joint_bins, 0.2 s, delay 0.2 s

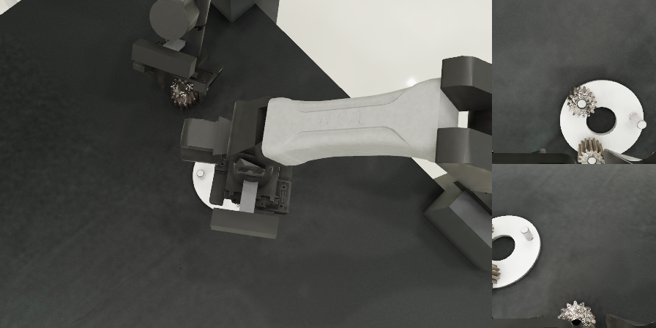R joints 28 99 12 41 1 1, 241 -203 49, 62 31 -72, 46 -89 0, 74. L joints -51 130 91 -52 -11 -90, 249 -3 84, 14 13 -98, 62 -78 -2, 68. Camera 362 95 846, -13 -14 -98, -73 68 0

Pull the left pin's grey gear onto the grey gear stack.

128 128 128 128 128 128 255 131 129 130 134 130 161 234
